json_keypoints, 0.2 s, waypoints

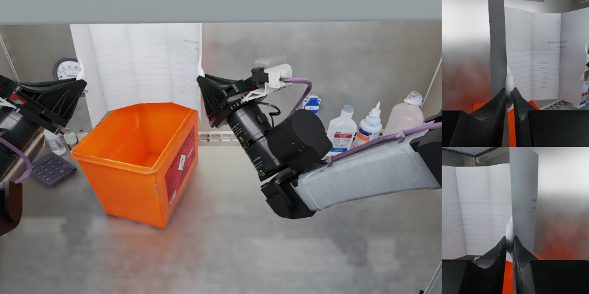R 339 27 355, 64 51 58, 66 -75 -8, 9. L 317 247 360, 71 -49 50, -56 -83 -2, 8. Camera -143 1 593, 78 0 -63, 0 -100 0
{"right": {"points": [262.5, -33.7, 285.9, 329.8, 37.7, 356.3, 348.7, 16.4, 354.1]}, "left": {"points": [231.1, 305.7, 299.9, 308.6, 235.1, 360.0, 324.4, 258.6, 360.5]}}

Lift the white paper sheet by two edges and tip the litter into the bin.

{"right": {"points": [262.2, -35.7, 286.8, 333.0, 32.1, 356.7, 346.1, 17.1, 355.1]}, "left": {"points": [230.9, 305.5, 300.1, 310.7, 238.3, 360.3, 321.9, 254.9, 360.7]}}
